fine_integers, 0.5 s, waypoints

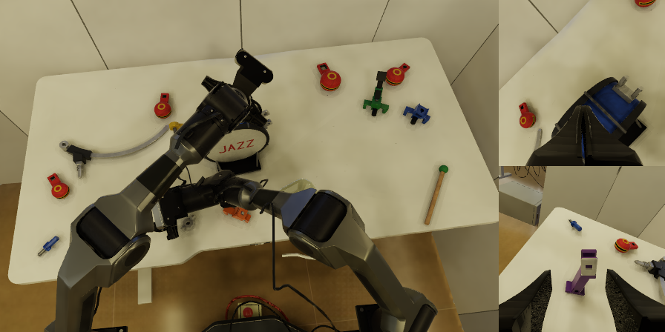R 263 221 82, -9 94 -33, 92 21 34, 54. L 457 -23 222, 62 -10 -78, -55 -77 -33, 0. Camera -7 -15 868, 43 -3 -90, -7 -100 -1
26310,22121,8220,-11050,-17959,-11929,5390,45672,-2250,22217,-26656,10068,-9790,0

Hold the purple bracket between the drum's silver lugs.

27213,22074,7908,-11325,-17941,-11976,5438,45742,-2234,22269,-26654,10060,-9797,0
